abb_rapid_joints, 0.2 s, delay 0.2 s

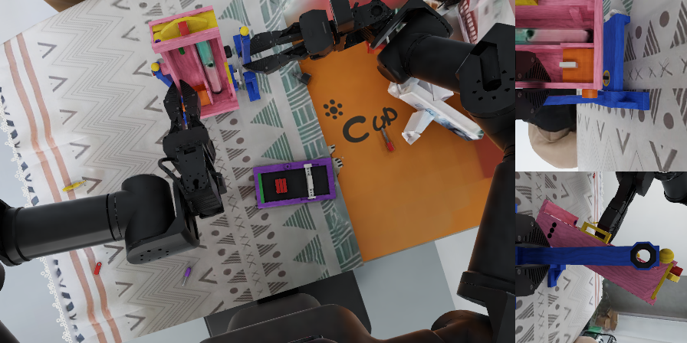R joints -80 -42 140 -62 -97 -51 61, 494 -113 99, 4 97 -25, 100 -4 0, 20. L joints -80 35 -110 -126 -86 15 -89, 466 36 139, 88 -4 -48, 5 100 0, 7. Camera 271 -55 808, -1 -1 -100, -31 -95 1
T_ROB_R: MoveAbsJ [-79.8,-41.6,139.6,-62.0,-96.6,-50.6,60.7], vmax, fine, tool0;
T_ROB_R: g_MoveTo 20.1;
T_ROB_L: MoveAbsJ [-80.0,35.2,-109.9,-126.0,-86.2,14.6,-88.8], vmax, fine, tool0;
T_ROB_L: g_MoveTo 7.2;

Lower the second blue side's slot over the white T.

T_ROB_R: MoveAbsJ [-79.5,-40.3,139.7,-62.4,-96.4,-50.3,58.9], vmax, fine, tool0;
T_ROB_R: g_MoveTo 0.0;
T_ROB_L: g_MoveTo 0.0;
